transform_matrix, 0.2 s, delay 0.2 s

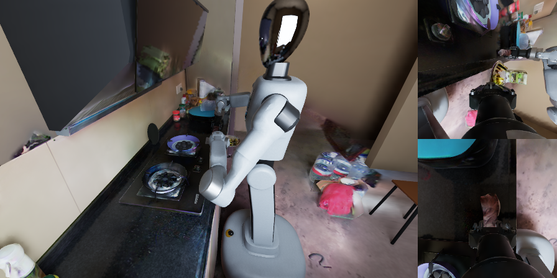R 313 -556 20, 14 -9 -99, -99 1 -14, 46. L 194 -239 86, -12 -81 -57, -8 -56 82, 4. Camera 147 849 728, 14 -87 -48, -99 -16 0
right matrix: -0.024 -0.989 0.143 0.313 -0.996 0.012 -0.087 -0.556 0.084 -0.145 -0.986 0.020; gripper: 0.046
left matrix: 0.989 -0.082 -0.122 0.194 -0.147 -0.562 -0.814 -0.239 -0.002 0.823 -0.568 0.086; gripper: 0.004

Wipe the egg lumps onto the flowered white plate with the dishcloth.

right matrix: -0.025 -0.990 0.142 0.313 -0.996 0.013 -0.086 -0.556 0.083 -0.144 -0.986 0.020; gripper: 0.001
left matrix: 0.992 -0.069 -0.103 0.204 -0.124 -0.557 -0.821 -0.217 -0.001 0.828 -0.561 0.091; gripper: 0.000
